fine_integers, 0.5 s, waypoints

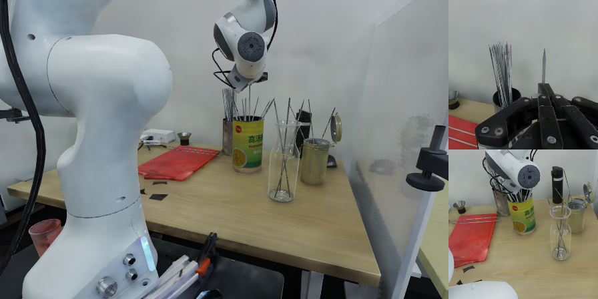R 685 12 357, 90 35 -26, 37 -93 2, 3. Camera -218 -335 386, 85 43 -31, 45 -89 0
68504,1160,35670,-22908,-4548,-17612,303

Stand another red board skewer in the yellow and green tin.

67166,702,32070,-22726,-4234,-17727,0
